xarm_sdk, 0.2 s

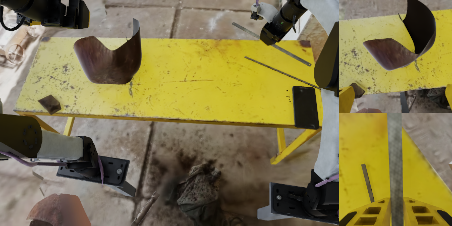R 507 -180 75, 18 21 -96, 84 -54 3, 12. L 276 353 328, 50 0 -87, 1 -100 1, 94. Camera -116 -4 718, 42 15 -89, 17 -98 -8
right.set_servo_cartesian([507.4, -180.0, 74.9, 178.0, -15.9, 57.7])
right.set_gripper_position(107)
left.set_servo_cartesian([275.8, 353.2, 327.9, 179.6, -29.8, 0.8])
left.set_gripper_position(850)

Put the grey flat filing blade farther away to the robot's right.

right.set_servo_cartesian([506.1, -188.0, 43.4, 181.5, -15.5, 69.1])
right.set_gripper_position(0)
